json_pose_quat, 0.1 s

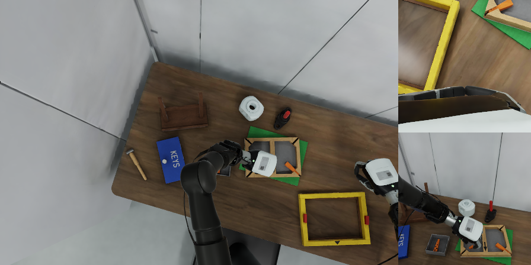R 469 -212 111, -19 28 -94, 83 56 0, 0, tips -51 144 165, -48 161 162, -38 120 98, -57 127 97, -78 130 93. L 410 139 28, -8 8 -99, -28 -96 -6, 28, tips 62 127 171, 57 177 164, 42 123 105, 60 125 99, 80 126 100. Camera 303 350 1218, 14 4 -99, 27 -96 0
{"right": {"position": [0.469, -0.212, 0.111], "rotation": [0.149, -0.461, -0.871, -0.079], "gripper": 0.000, "thumb": [-0.051, 0.144, 0.165], "index": [-0.048, 0.161, 0.162], "middle": [-0.038, 0.120, 0.098], "ring": [-0.057, 0.127, 0.097], "little": [-0.078, 0.130, 0.093]}, "left": {"position": [0.410, 0.139, 0.028], "rotation": [0.035, -0.989, 0.138, 0.046], "gripper": 0.028, "thumb": [0.062, 0.127, 0.171], "index": [0.057, 0.177, 0.164], "middle": [0.042, 0.123, 0.105], "ring": [0.060, 0.125, 0.099], "little": [0.080, 0.126, 0.100]}}

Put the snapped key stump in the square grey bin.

{"right": {"rotation": [0.150, -0.462, -0.871, -0.079], "thumb": [-0.051, 0.143, 0.165], "index": [-0.048, 0.160, 0.162]}, "left": {"position": [0.408, 0.140, 0.020], "rotation": [0.035, -0.989, 0.138, 0.048], "gripper": 0.034, "thumb": [0.061, 0.128, 0.171], "index": [0.057, 0.176, 0.164]}}
